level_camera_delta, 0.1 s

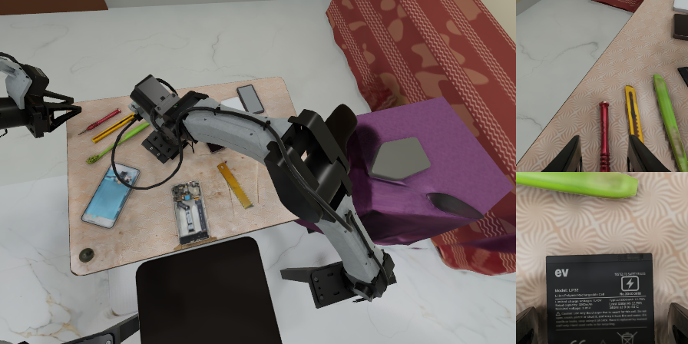R -164 599 319, -36 90 26, 58 -1 82, 81. L -367 516 350, 61 51 61, 71 -1 -70, 30. Camera 614, 12 92 37, 99 -12 0

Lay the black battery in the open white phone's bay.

R502502499499500499498 L500490501502500500501
